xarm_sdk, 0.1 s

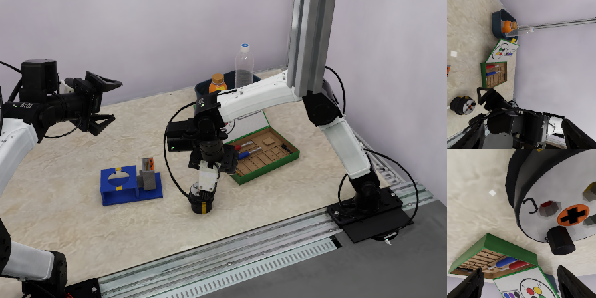R 209 -59 83, 33 -20 -92, 56 83 2, 79. L 249 169 331, 43 -84 -34, 9 -34 94, 79. Camera -643 245 909, 72 -27 -64, -36 -93 -1
right.set_servo_cartesian([209.3, -59.0, 82.6, 179.0, 22.9, 145.6])
right.set_gripper_position(714)
left.set_servo_cartesian([249.1, 169.2, 331.4, 110.2, -3.9, 25.6])
left.set_gripper_position(713)

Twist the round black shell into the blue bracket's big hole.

right.set_servo_cartesian([178.8, -30.4, 102.3, 177.9, 26.7, 158.6])
right.set_gripper_position(720)
left.set_servo_cartesian([250.5, 167.8, 340.0, 109.2, -3.5, 25.0])
left.set_gripper_position(722)
